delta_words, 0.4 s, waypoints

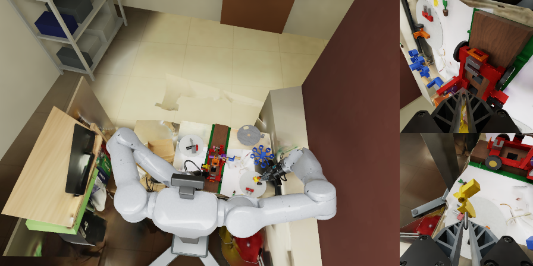R 365 1221 381, -56 81 -15, -19 5 98, 5. L 68 1239 420, 64 66 41, -73 69 2, 4. Camera 1355, 2 88 48, 100 -2 0

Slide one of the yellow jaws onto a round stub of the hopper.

R left 4 up 1 cw 4 tipleft 3 close 5 L right 16 down 11 near 17 tipaway 2 cw 3 tipleft 3 close 4
